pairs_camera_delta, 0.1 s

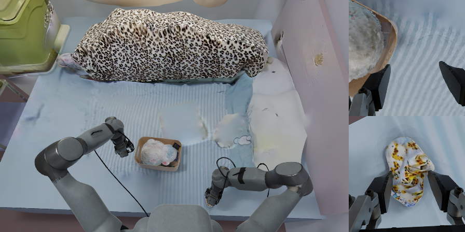R 222 517 1306, -8 64 77, -91 -36 21, 45. L -287 220 1273, 2 51 86, -92 34 -18, 59. Camera 1413, 0 -48 -88

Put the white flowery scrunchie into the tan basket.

R: position x=+3 y=-15 z=-18 rotation rx=+0.1 ry=+0.2 rz=-0.6 grip=-16 | L: position x=+0 y=+0 z=+0 grip=+1
